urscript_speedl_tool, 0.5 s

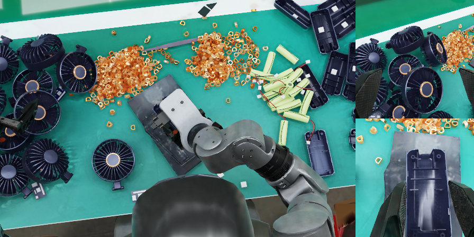R -7 846 180, -42 76 50, 76 -1 65, 43. L -282 725 192, 25 61 75, 96 -4 -28, 82. Camera 905, 0 98 21, 100 0 0

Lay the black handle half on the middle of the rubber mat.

speedl(in_tool([-0.008, -0.004, 0.014, 0.00, 0.00, 0.00]), a=5) # right
rq_move(161) # right
speedl(in_tool([0.000, 0.000, 0.000, 0.00, 0.00, 0.00]), a=5) # left
rq_move(0) # left
